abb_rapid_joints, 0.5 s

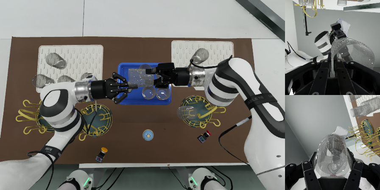R joints 12 15 -1 -108 96 99 -11, 584 -29 316, -1 100 0, -38 0 -92, 68. L joints -17 4 -4 -121 -102 108 -55, 545 21 320, 9 -100 0, 100 9 -4, 7. Camera 449 -1 856, 12 -2 -99, -1 -100 2
T_ROB_R: MoveAbsJ [12.0,14.6,-0.8,-108.4,96.0,99.0,-11.5], vmax, fine, tool0;
T_ROB_R: g_MoveTo 68.2;
T_ROB_L: MoveAbsJ [-17.0,3.8,-3.6,-120.7,-102.3,107.8,-55.4], vmax, fine, tool0;
T_ROB_L: g_MoveTo 7.0;

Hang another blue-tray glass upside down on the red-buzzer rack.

T_ROB_R: g_MoveTo 28.3;
T_ROB_L: MoveAbsJ [-16.8,3.3,-3.4,-121.4,-102.1,107.3,-55.3], vmax, fine, tool0;
T_ROB_L: g_MoveTo 39.6;
